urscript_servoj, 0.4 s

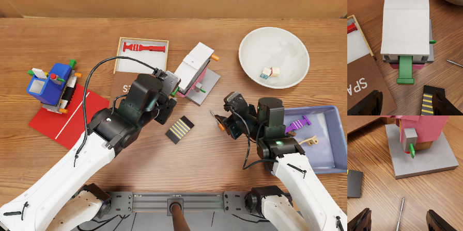R joints 6 62 27 -12 -24 -26, 284 -150 125, 59 47 -66, 66 -75 5, 52. L joints -35 73 56 -28 -1 0, 302 36 218, 59 -41 -70, -57 -82 -1, 43. Camera 55 23 816, 30 -1 -95, 0 -100 1
servoj([0.1032, 1.0888, 0.4749, -0.2037, -0.4256, -0.4605]) # right
rq_move(118) # right
servoj([-0.6179, 1.2736, 0.9797, -0.4814, -0.0235, -0.0070]) # left
rq_move(144) # left

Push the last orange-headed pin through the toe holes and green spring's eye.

servoj([0.1140, 1.0415, 0.4060, -0.3710, -0.2428, -0.3530]) # right
rq_move(119) # right
servoj([-0.6175, 1.2740, 0.9756, -0.4795, -0.0217, -0.0070]) # left
rq_move(145) # left
